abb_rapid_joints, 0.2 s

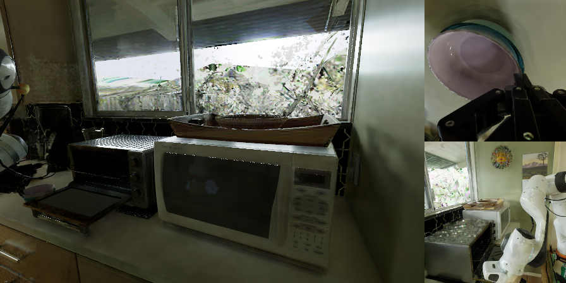R joints 16 18 39 -126 -57 162 26, 350 541 60, 33 33 -88, -93 28 -25, 4. Camera 33 -579 428, 85 48 -19, 49 -87 -2
MoveAbsJ [15.8,17.6,39.3,-126.3,-57.4,162.2,26.0], vmax, fine, tool0;
g_MoveTo 3.8;

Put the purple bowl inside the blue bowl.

MoveAbsJ [16.4,17.7,38.5,-126.3,-58.9,162.9,28.0], vmax, fine, tool0;
g_MoveTo 28.5;
